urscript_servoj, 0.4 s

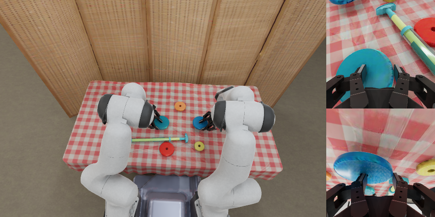R joints 5 27 -18 -126 57 117 -22, 479 -224 62, -9 68 -73, -98 -18 -5, 46. L joints -23 33 17 -122 -65 120 111, 485 75 34, -19 -66 -73, -94 34 -5, 50. Camera -182 23 1198, 57 2 -82, 5 -100 1
servoj([0.0802, 0.4701, -0.3073, -2.2019, 0.9884, 2.0470, -0.3820]) # right
rq_move(116) # right
servoj([-0.3950, 0.5717, 0.3023, -2.1319, -1.1376, 2.0975, 1.9334]) # left
rq_move(106) # left

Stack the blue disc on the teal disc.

servoj([0.0840, 0.4760, -0.3091, -2.2021, 0.9884, 2.0470, -0.3819]) # right
rq_move(165) # right
servoj([-0.3883, 0.5902, 0.2949, -2.1254, -1.1506, 2.1010, 1.9423]) # left
rq_move(66) # left
